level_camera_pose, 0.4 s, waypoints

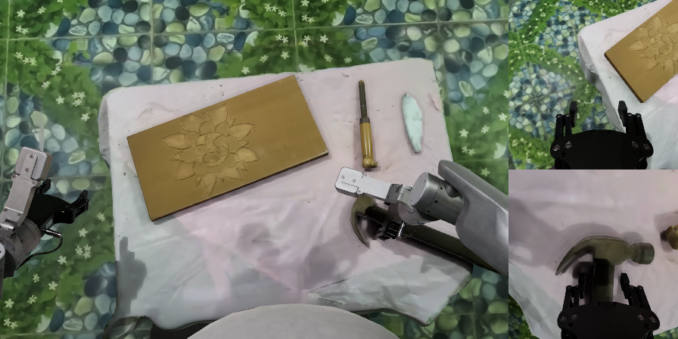R 251 1279 222, -16 99 7, 38 0 92, 51. L -324 1132 238, 19 77 61, 96 0 -30, 60. Camera 1298, 0 97 24, 100 0 0
R563820305484599507538500592051 L419783309519577561596500470060

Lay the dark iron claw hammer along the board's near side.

R563820305484599507538500592000
